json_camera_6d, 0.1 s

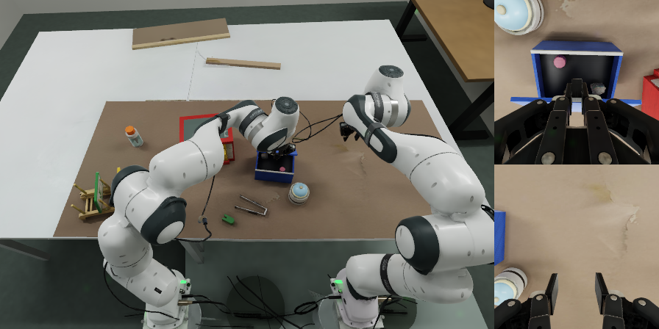R 414 -107 1086, 0 48 88, 100 -5 2, 43. L 122 -38 1112, 2 41 91, -100 -8 6, 13. Camera 1130, -1 -51 -86
{"right": {"position": [0.414, -0.107, 1.086], "rotation": [-0.055, -0.877, 0.478, 0.998, -0.050, 0.023], "gripper": 0.043}, "left": {"position": [0.122, -0.038, 1.112], "rotation": [-0.096, 0.911, -0.401, -0.995, -0.080, 0.058], "gripper": 0.013}}

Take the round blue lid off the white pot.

{"right": {"position": [0.414, -0.107, 1.086], "rotation": [-0.056, -0.876, 0.478, 0.998, -0.051, 0.022], "gripper": 0.044}, "left": {"position": [0.132, -0.070, 1.108], "rotation": [-0.124, 0.880, -0.459, -0.992, -0.103, 0.070], "gripper": 0.000}}
